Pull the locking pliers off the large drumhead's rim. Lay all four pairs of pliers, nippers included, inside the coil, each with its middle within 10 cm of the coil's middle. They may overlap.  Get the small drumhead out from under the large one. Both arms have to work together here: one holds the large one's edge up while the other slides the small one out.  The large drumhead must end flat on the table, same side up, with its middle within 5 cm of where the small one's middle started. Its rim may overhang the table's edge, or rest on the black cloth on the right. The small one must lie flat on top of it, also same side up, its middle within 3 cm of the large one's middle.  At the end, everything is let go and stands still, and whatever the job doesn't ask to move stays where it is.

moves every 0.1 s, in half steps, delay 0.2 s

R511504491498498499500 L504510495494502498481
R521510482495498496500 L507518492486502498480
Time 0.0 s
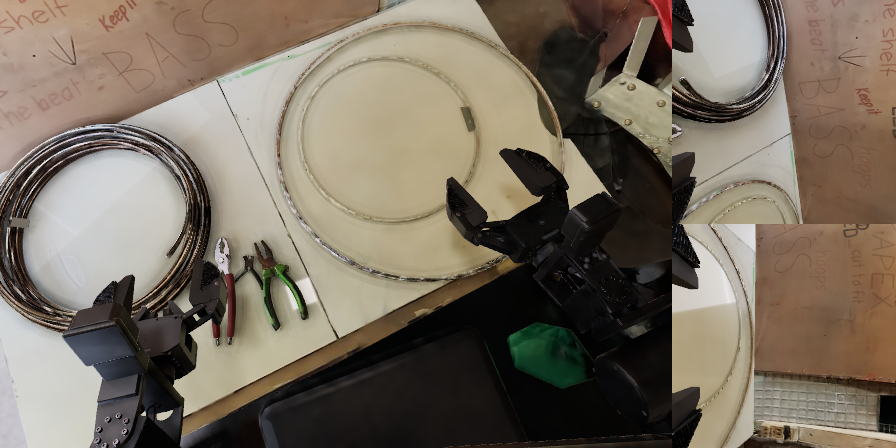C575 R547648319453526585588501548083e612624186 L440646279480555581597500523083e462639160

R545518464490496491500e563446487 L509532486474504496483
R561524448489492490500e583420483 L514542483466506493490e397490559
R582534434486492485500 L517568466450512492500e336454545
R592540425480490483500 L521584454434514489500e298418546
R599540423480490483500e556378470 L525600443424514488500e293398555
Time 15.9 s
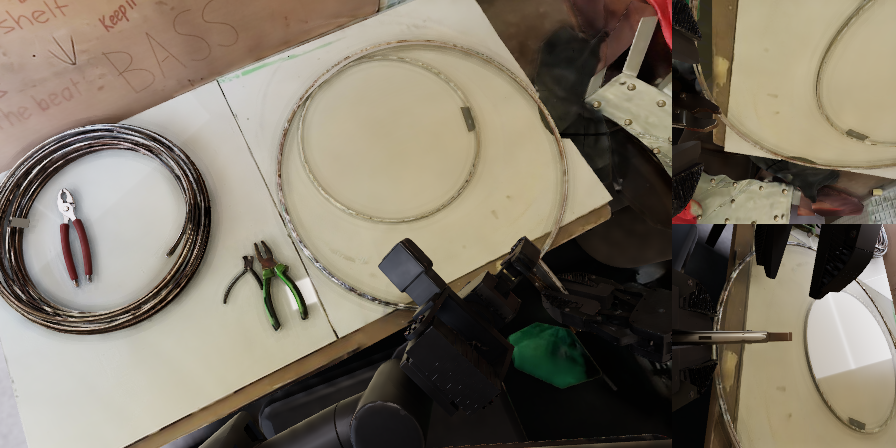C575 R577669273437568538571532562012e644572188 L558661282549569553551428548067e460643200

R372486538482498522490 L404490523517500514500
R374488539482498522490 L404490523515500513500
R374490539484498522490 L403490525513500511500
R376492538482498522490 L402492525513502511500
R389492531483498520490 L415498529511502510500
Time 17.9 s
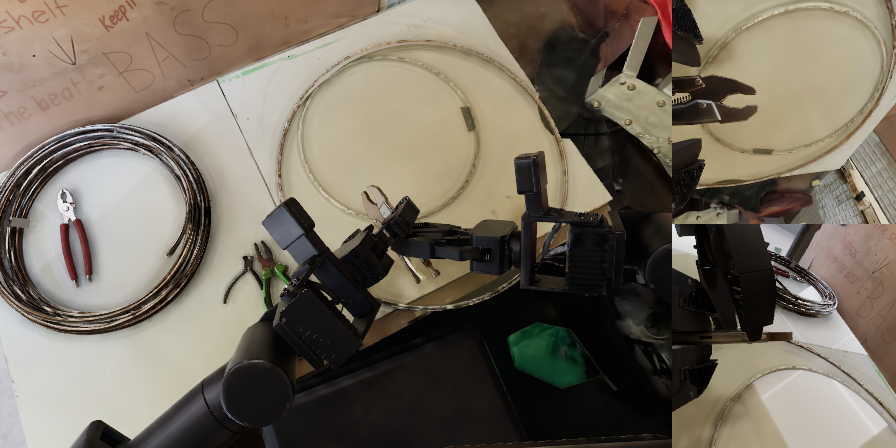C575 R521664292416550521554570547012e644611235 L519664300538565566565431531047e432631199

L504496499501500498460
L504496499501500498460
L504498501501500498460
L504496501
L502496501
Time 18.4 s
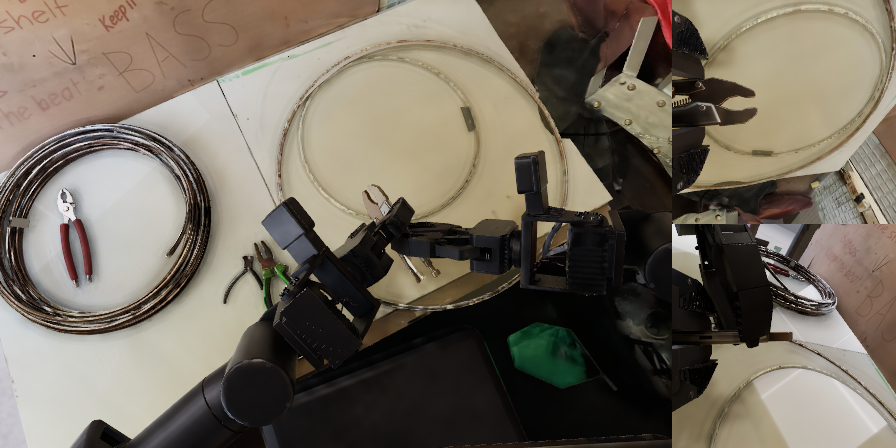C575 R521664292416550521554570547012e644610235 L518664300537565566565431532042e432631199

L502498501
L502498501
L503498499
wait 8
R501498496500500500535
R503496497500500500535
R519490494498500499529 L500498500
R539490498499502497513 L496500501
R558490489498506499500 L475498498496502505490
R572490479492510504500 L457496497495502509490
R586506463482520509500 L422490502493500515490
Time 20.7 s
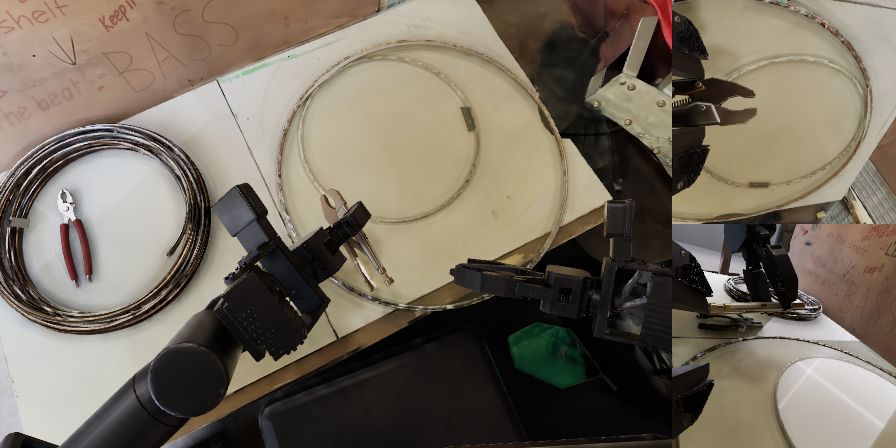C575 R546660275412537529543588518046e648594204 L495663298531577555575445535042e419619199

R591570454465534518500 L361494533486502523490
R579582465462534521500 L360494535488502523490
R564590483467528519500 L359496534486502523490
R550590495472524514500 L363496533486502523490
R533568502480518508500e485544506 L362496531486502523490
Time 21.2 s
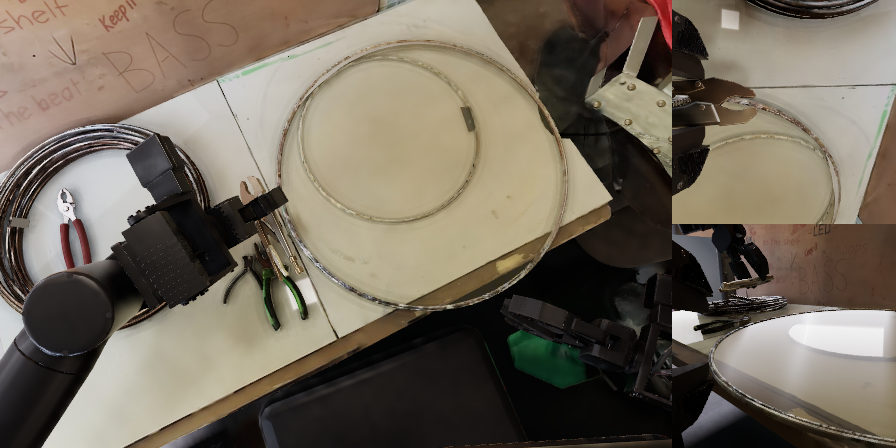C575 R563672266414529543524596483046e643589191 L465663303518588544585464537042e412608203

R523552501485512506500e489534503 L365498528486502523490
R515528501493506502500 L367498526486502523490e505474550
R509518497 L368500524484502522490e511474556
R506510496 L375512522487502519490
R506510496 L379522522491500516490
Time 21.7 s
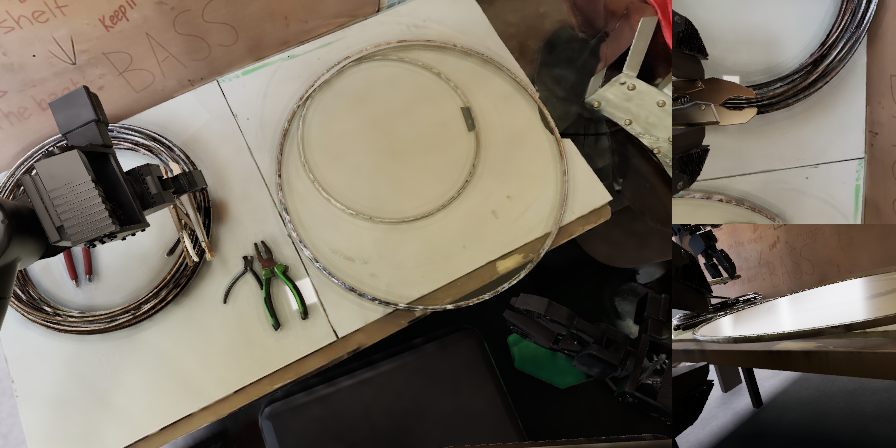C575 R569683267417527549513594470046e641597192 L429665309499596529592489537042e411599215

R506510496 L397548513492500512490
R506510496 L413564509495500509490
R505510497 L440574504
R503506499 L458574501
L477560501
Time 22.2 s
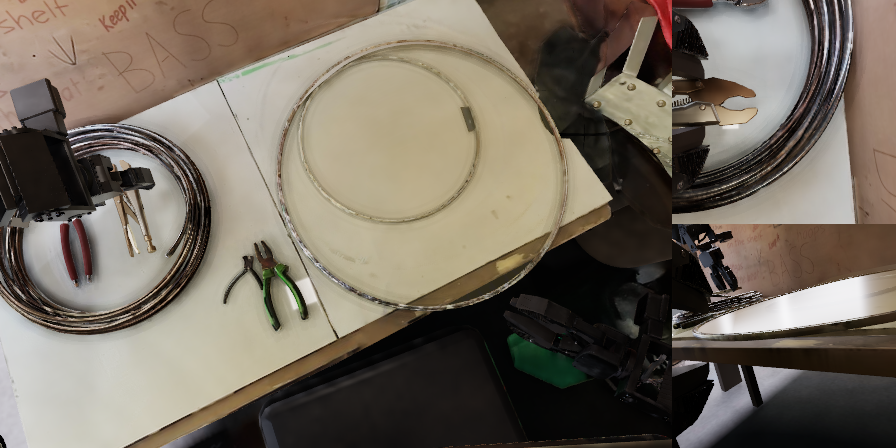C575 R569684266417528549514594469046e641597192 L406679313492597524594499535042e415596225

L484548497
L492530498
L494516498
L494506498
L492502498
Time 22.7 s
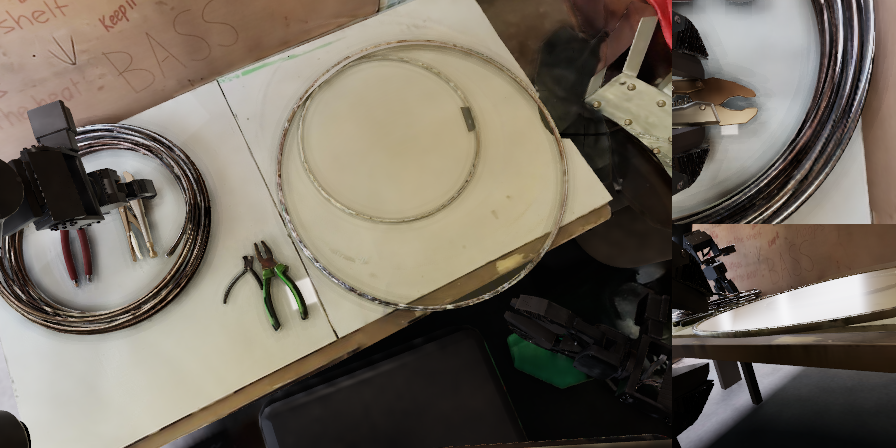C575 R570684266418529549514594469046e641597192 L404689313491597524594500535042e417598228

L492500498
L492500499
L492500499
L492498499
L494498500
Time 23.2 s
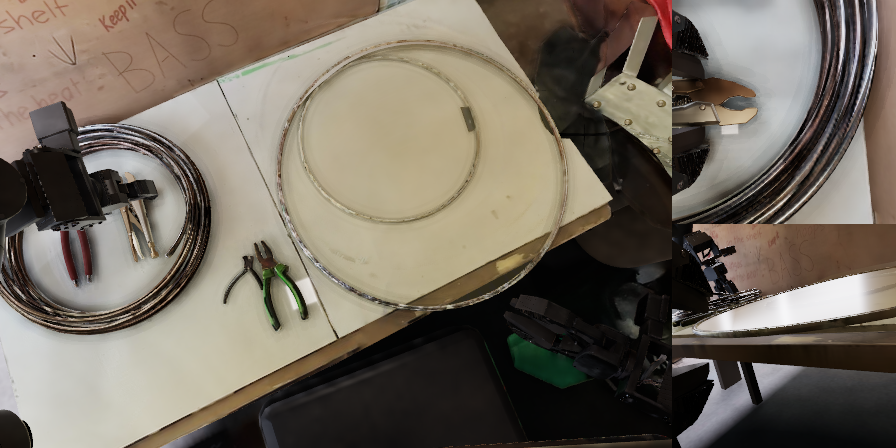C575 R569684266418529549514594469046e641597192 L404689313491597524594500535042e417598228

L496498501
hold
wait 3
L500498500500500500517
L500498500500500500517
L501488498500500500515
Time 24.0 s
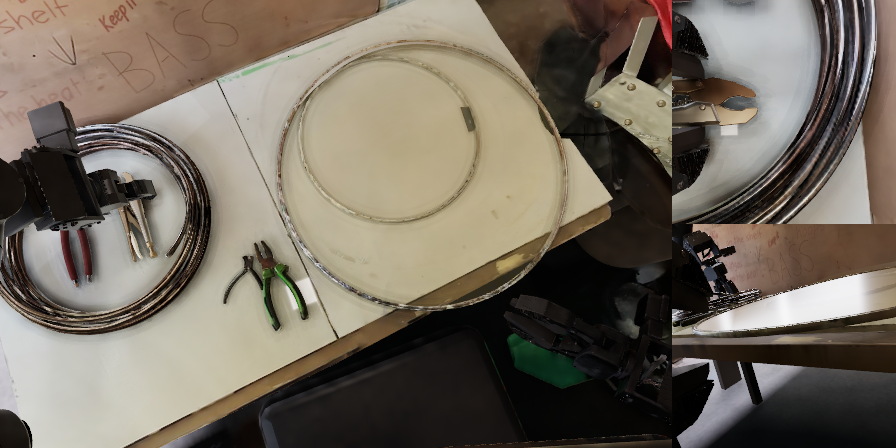C575 R569684266418529549514594469046e641597192 L403689313491597524593500536042e417598228

L501482496498500499508
L510460495
L516440495
L533424488503500499500
L547416478
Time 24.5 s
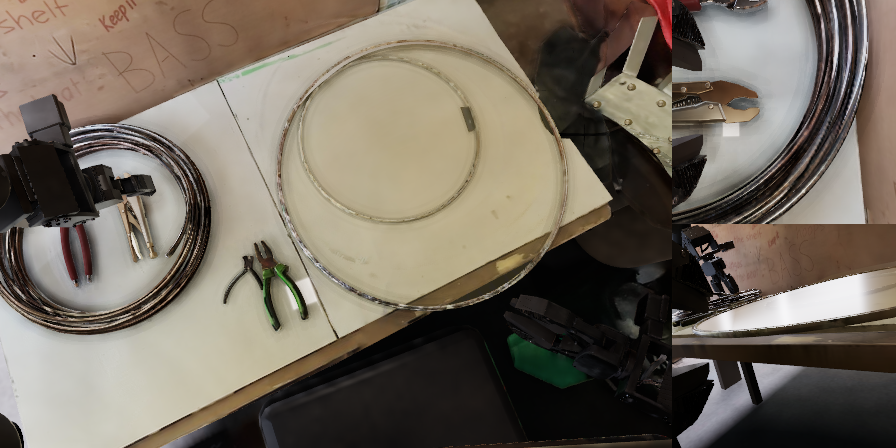C575 R569684266418529549514594469046e641597192 L405681312490597523593501536057e415597225

L571432458501500498500
L582448449
L594472436499500497500
L599484434
L605500429499500497500
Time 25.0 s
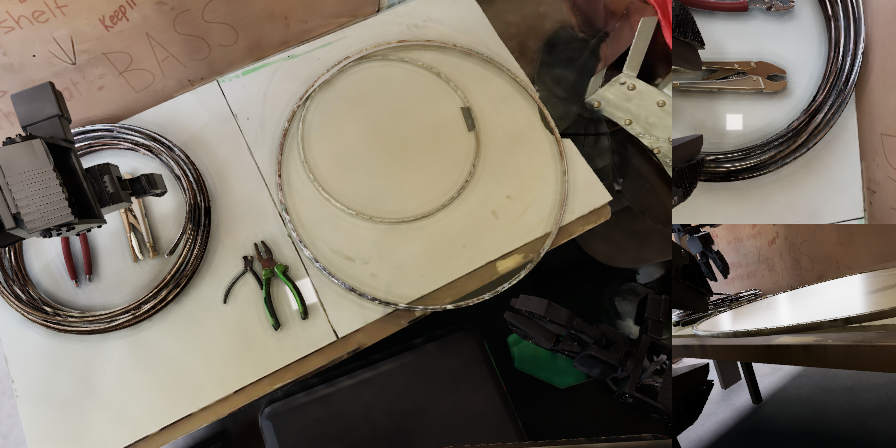C575 R569684266418529549514594469046e641597192 L421663303489596524592500538057e410598214

L607508430
L609518430
L608522432498500499500e499510477
L606532432e501510484
L603536430
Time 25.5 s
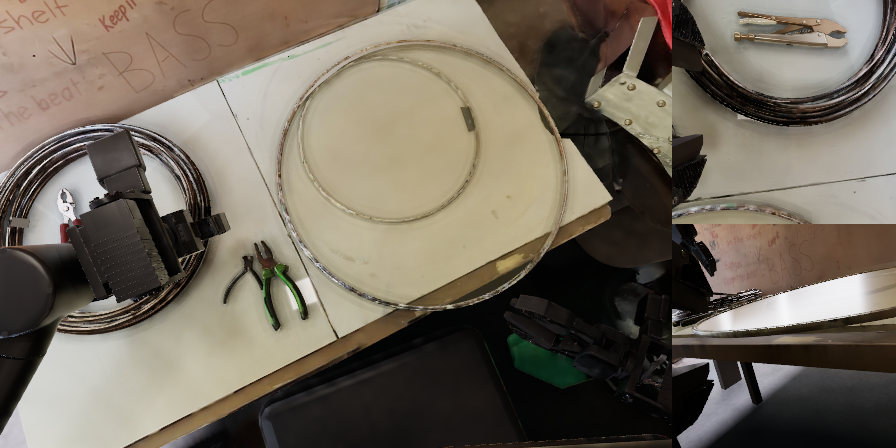C575 R569684266418529549514594469046e641597192 L448664287490596525592499540057e409604203

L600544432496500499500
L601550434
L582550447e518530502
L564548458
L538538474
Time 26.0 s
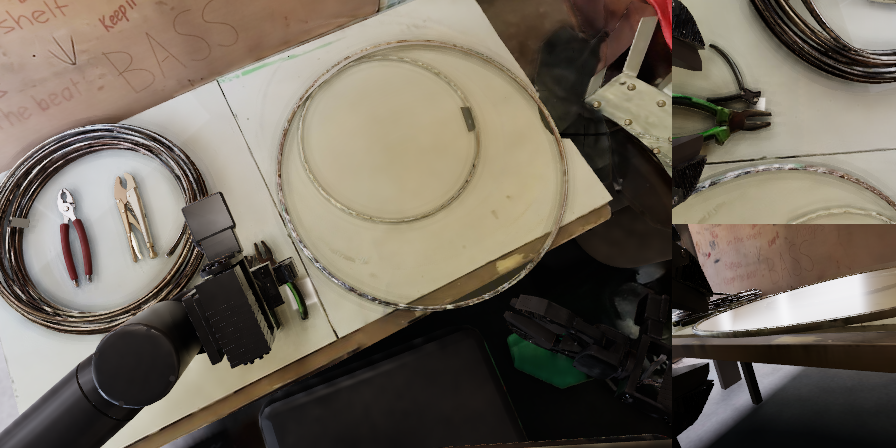C575 R569684266418529549514594469046e641597192 L470674273489596524591500541057e412610201

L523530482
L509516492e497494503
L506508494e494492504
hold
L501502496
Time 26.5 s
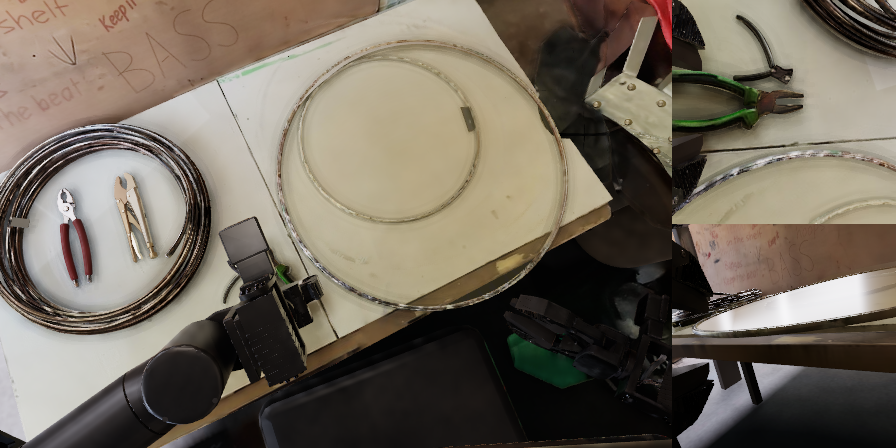C575 R569684266418529549514594469046e641597192 L475679270489597523591500541057e414613202

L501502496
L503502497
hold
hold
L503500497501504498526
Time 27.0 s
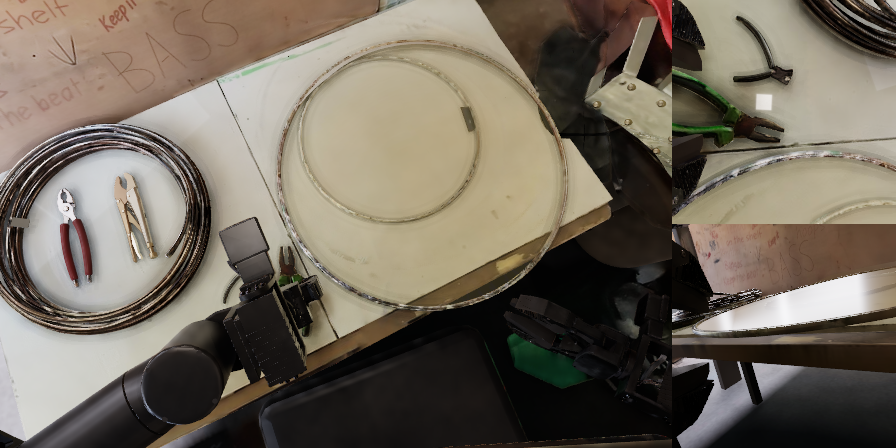C575 R569684266418529549514594469046e641597192 L475680269489597523591500540057e414612202

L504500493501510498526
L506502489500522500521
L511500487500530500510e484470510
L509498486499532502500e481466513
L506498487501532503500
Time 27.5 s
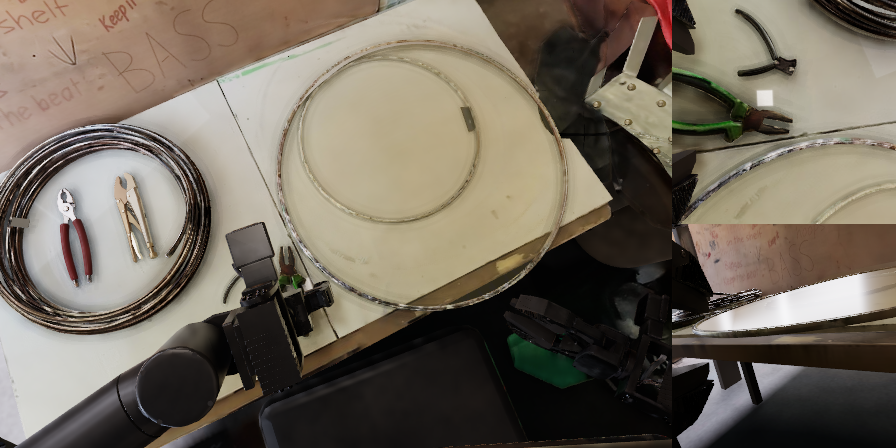C575 R569684266418529549514594469046e641597192 L477680267494597524596499527083e413610202

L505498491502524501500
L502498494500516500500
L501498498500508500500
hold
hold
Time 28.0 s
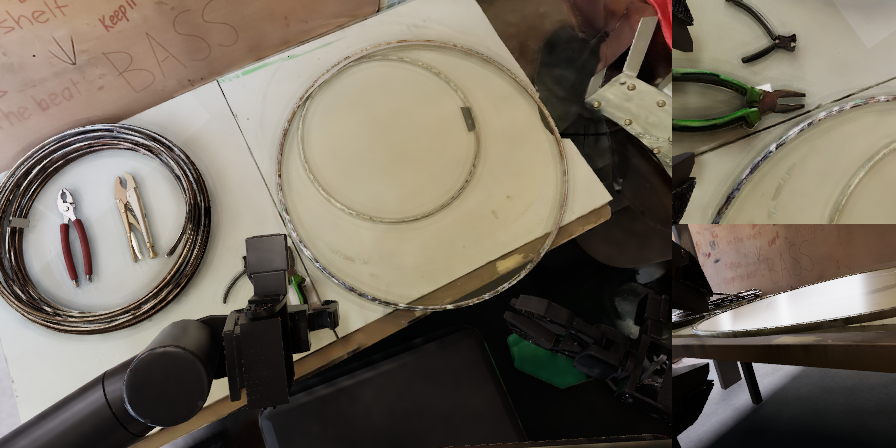C575 R569684266418529549514594469046e641597192 L479680265498597525600500509083e410606203

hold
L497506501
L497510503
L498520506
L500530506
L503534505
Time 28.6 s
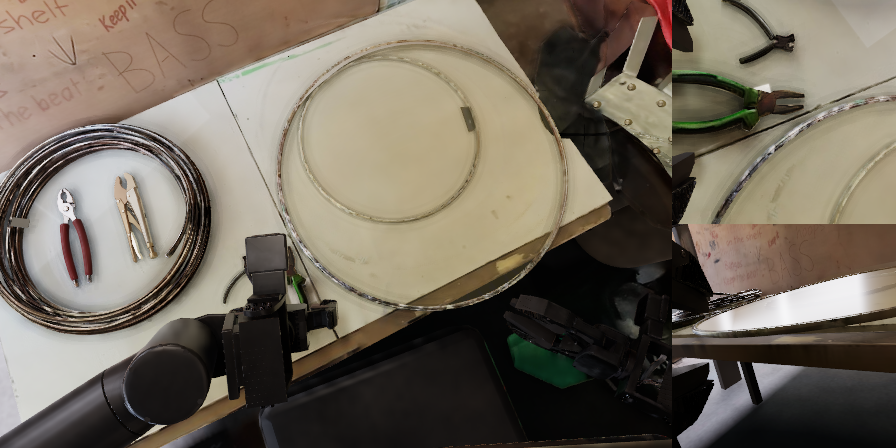C575 R569684266418529549514594469046e641597192 L478681266498597526600500509083e411606204

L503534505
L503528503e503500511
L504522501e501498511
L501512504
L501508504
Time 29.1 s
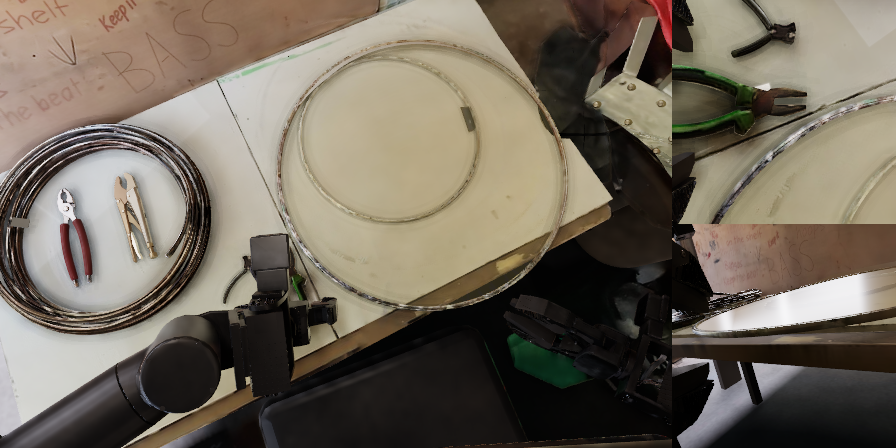C575 R569684266418529549514594469046e641597192 L478689267498597525600500509083e412608205

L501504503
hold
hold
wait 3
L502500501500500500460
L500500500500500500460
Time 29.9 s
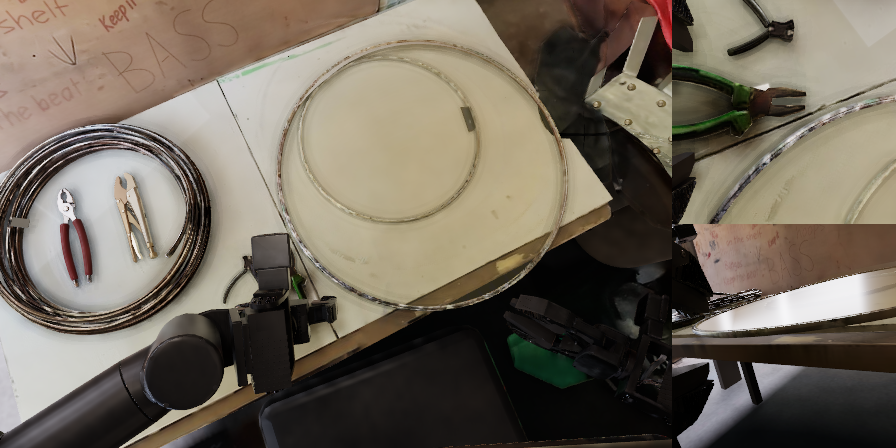C575 R569684266418529549514594469046e641597192 L478690268498597525600500509083e412608205

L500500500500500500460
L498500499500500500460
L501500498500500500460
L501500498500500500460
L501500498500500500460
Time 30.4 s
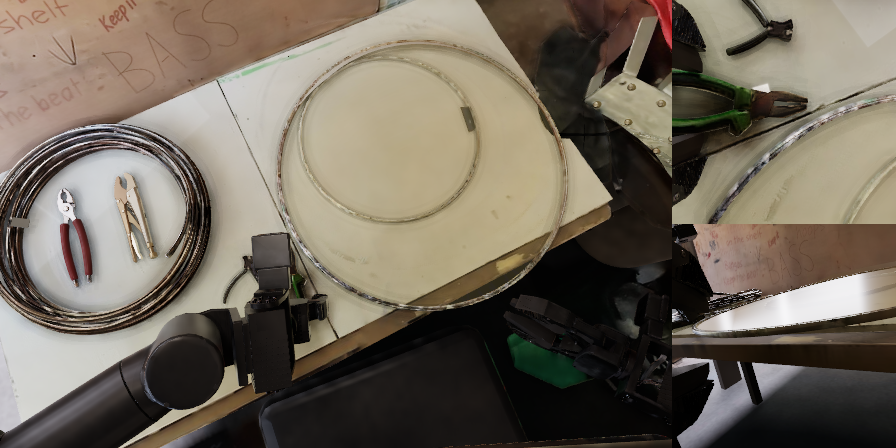C575 R569684266418529549514594469046e641597192 L478690268498597526600500509054e412607205

hold
L498490499
L496478501
L484450510500496500490e485470506
L475426519502494501490e480458504
L452410531504492501490
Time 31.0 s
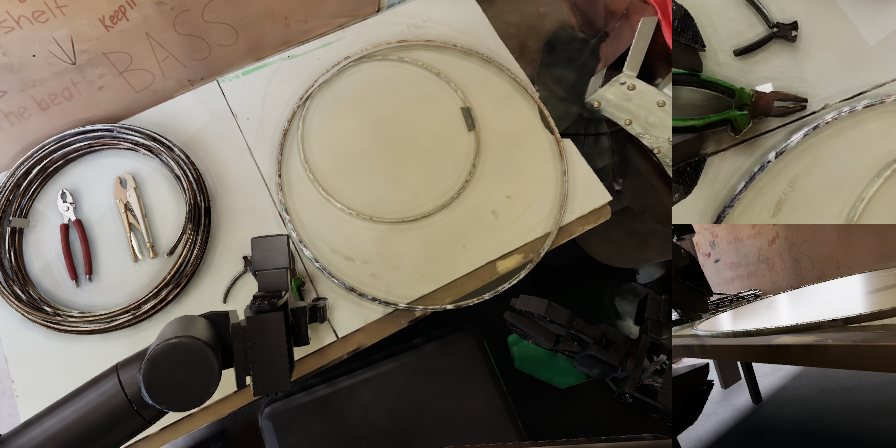C575 R569684266418529549514594469046e641597192 L477686266498597524600499510054e410605205

L438402535504490501490
L412416545505488504490
L399434547504488501490
L381458550504486501490
L374472551504486501490
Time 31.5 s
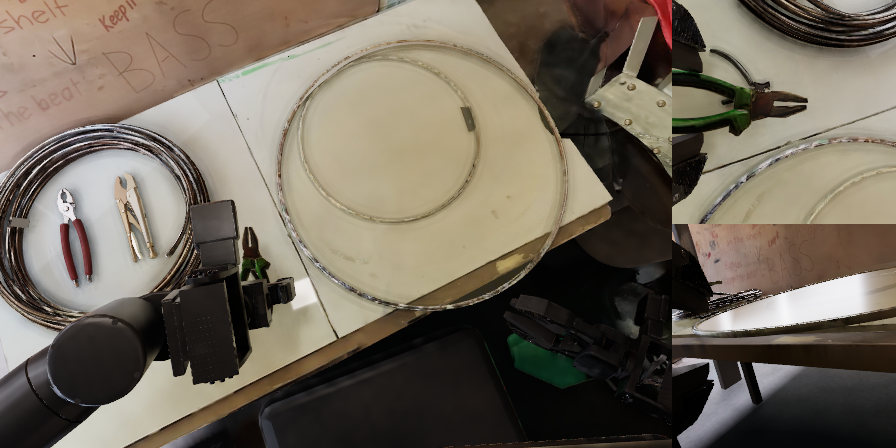C575 R569684266418529549514594469046e641597192 L461667273496597523598499518054e404593202

L371484548503486503490
L370488550503488503490
L368492550501488503490
L368494550502486501490
L373502549504488501490
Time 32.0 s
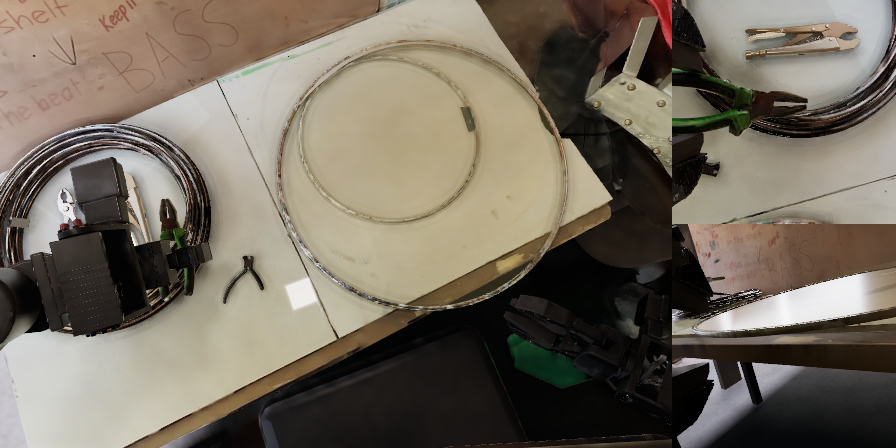C575 R569684266418529549514594469046e641597192 L430665283494597523596500528054e402586199

L377510548503488503490
L393530543501492503490
L407544539502494501490
L434560527e517528539
L454568519e519534533
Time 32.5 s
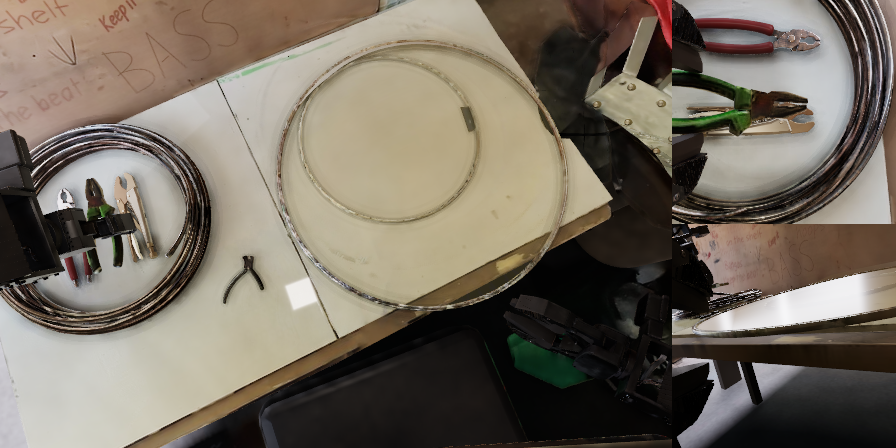C575 R569684266418529549514594469046e641597192 L401672294492597524594499535054e403586205

L482560511
L492546506
L496526507
L499516502
L501502504
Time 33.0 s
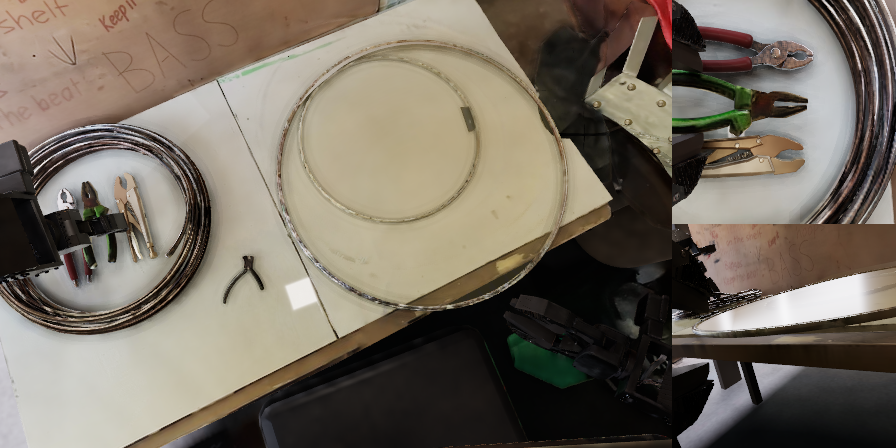C575 R569684266418529549514594469046e641597192 L395685296491597523593500536054e406591210

L501498504
L500496506
L500496506
L500496506
L499496504
L499496504
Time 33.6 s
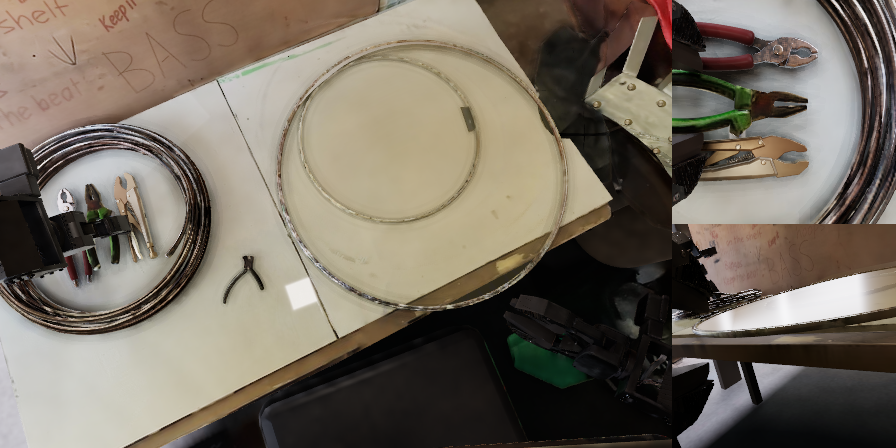C575 R569684266418529549514594469046e641597192 L395686296491597524593500536054e406592211

L497498503
L499498504
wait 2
L500498500500500500517
L500498500500500500517
L500488500500500500515
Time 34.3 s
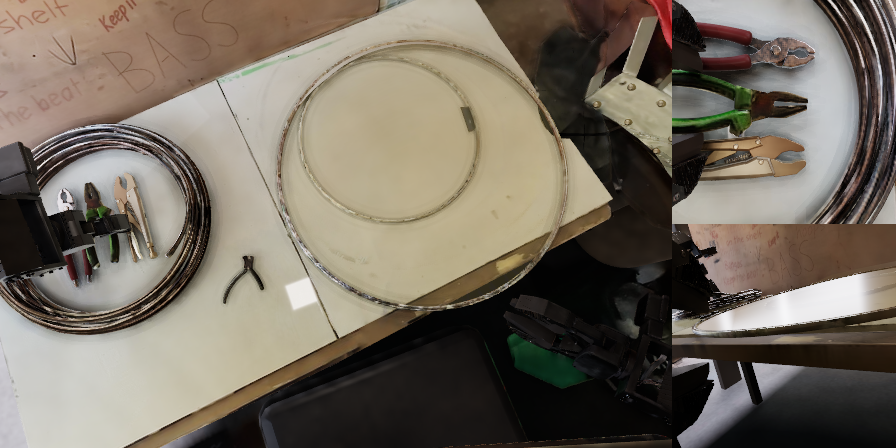C575 R569684266418529549514594469046e641597192 L395686296491597524593500536055e406591211

L501480496498500499509
L513458494498504499500
L524440491500506500500
L550428489502510501500
L568426484500512500500
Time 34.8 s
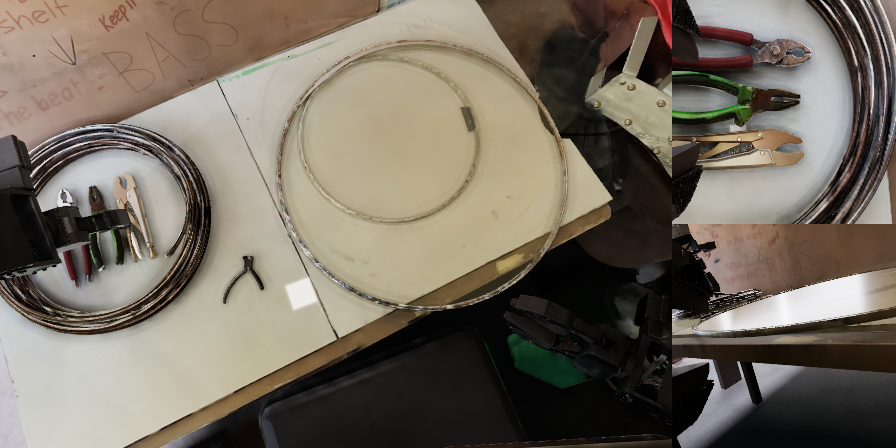C575 R569684266418529549514594469046e641597192 L398677296492597524594500534070e405589209

L593440480500516500500
L603456475500516500500
L617482471499516497500
L620500468498516499500e505526491
L622518466498518499500e509536497
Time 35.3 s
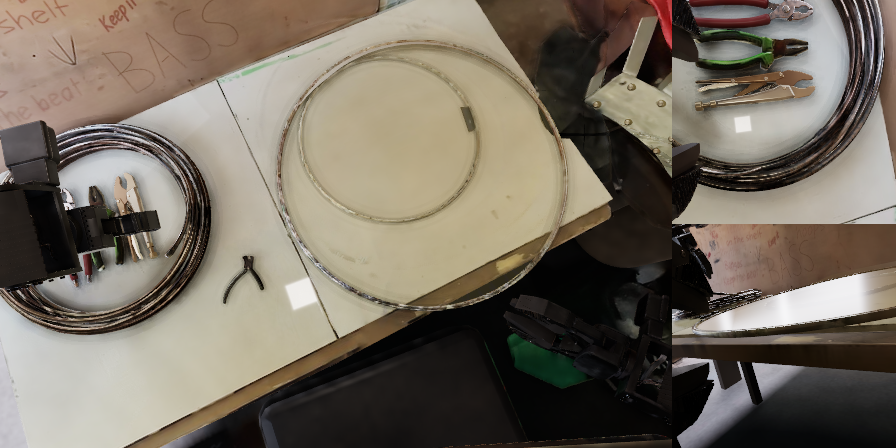C575 R569684266418529549514594469046e641597192 L421663292494596526597500523070e403588204

L628528470499518497500
L619540469498516499500
L616552468498516499500
L592554471496514499500
L571552475497510497500
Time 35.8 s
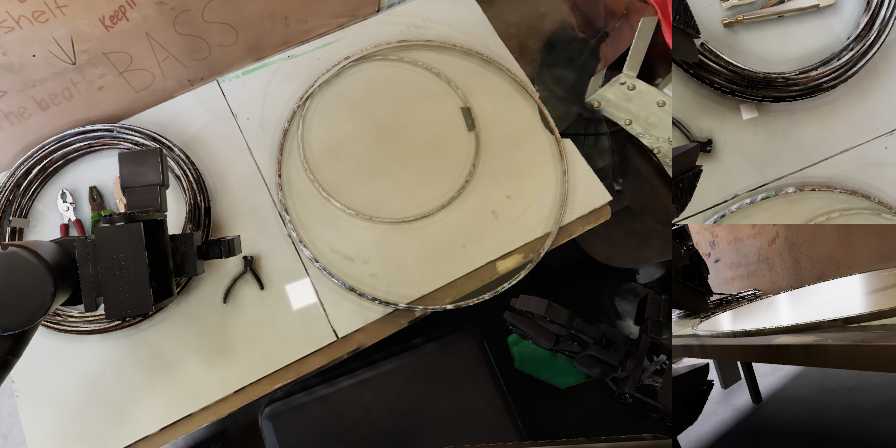C575 R569684266418529549514594469046e641597192 L450669286497596527600501509070e406595205

L538542485
L523534487
L509518492
L504510493
L502506494
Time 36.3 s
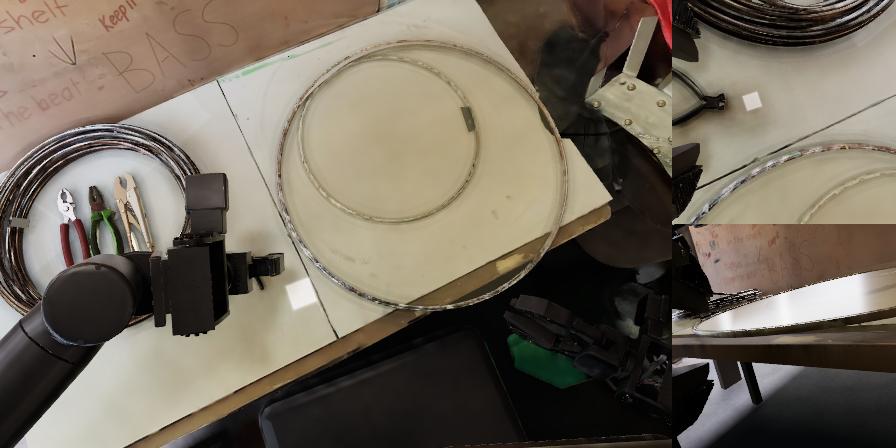C575 R569684266418529549514594469046e641597192 L460677283499597526600500505070e409601207

L502506494
L502506494
L501504496
hold
hold
hold
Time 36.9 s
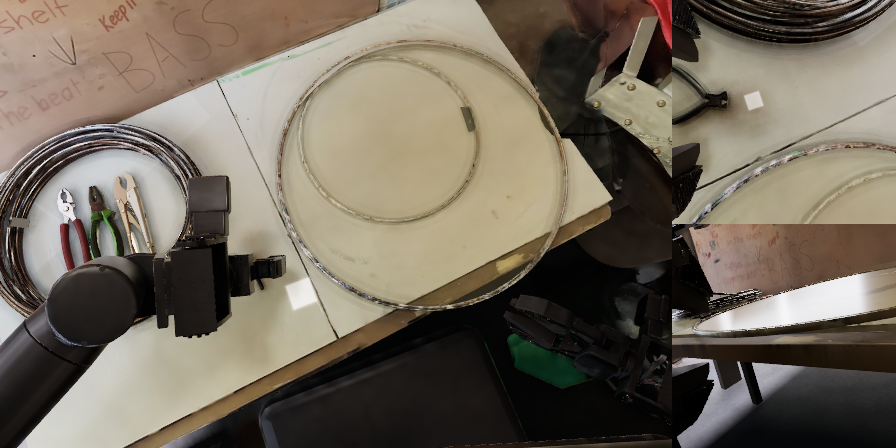C575 R569684266418529549514594469046e641598193 L460678283499597526600499505070e409601207

R497502503 L498504499500500500466
R491504508 L497506501500500500466
R483506513 L497516503499498502471
R477506518 L496522505499498502485
R474506521 L498530506500498500495
R474506523 L498534508
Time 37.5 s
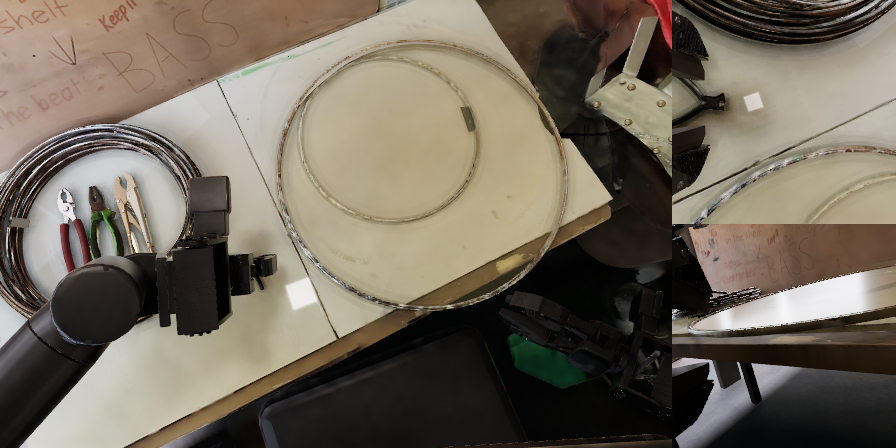C575 R567686268418529549515594469046e640600193 L460681283498597526600500506038e409602208

R479502520 L500532506
R482502515 L501526504
R489502509 L501516504
R492500506 L499510502
R497500503 L499504502
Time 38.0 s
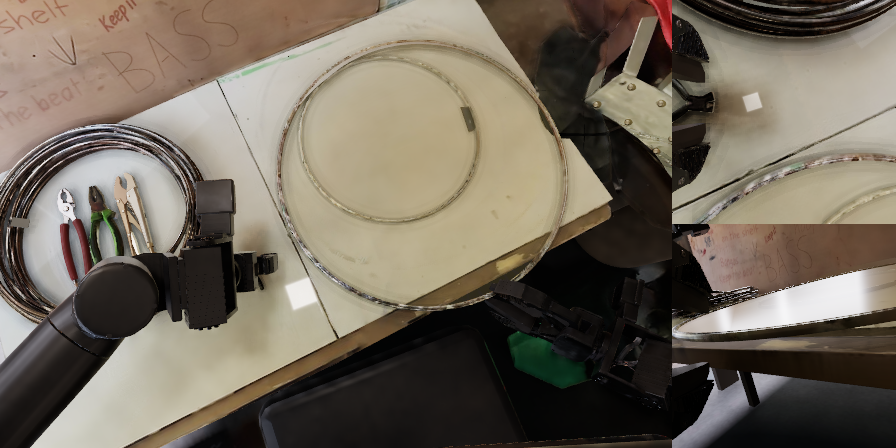C575 R562687273418529549515594469046e639604195 L459688285498597526600500506037e411604208

hold
hold
hold
R498500499500500500460 L500500500500500500463
R498500499500500500460 L500498500500500500463
R500500500500500500463 L500500500500500500472
